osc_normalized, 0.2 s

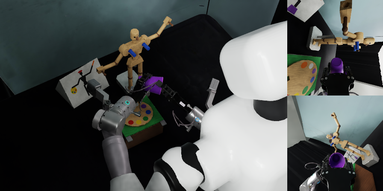R 426 12 169, 84 44 33, 46 -22 -86, 63. L 452 51 176, 55 -78 -31, 15 -27 95, 53. Camera -246 435 1118, 55 -29 -79, -46 -89 1

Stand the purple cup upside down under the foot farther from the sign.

[0.000, 0.000, 0.000, 0.000, 0.000, 0.000, -0.48, 0.000, 0.000, -0.004, 0.003, 0.006, 0.001, -0.17]
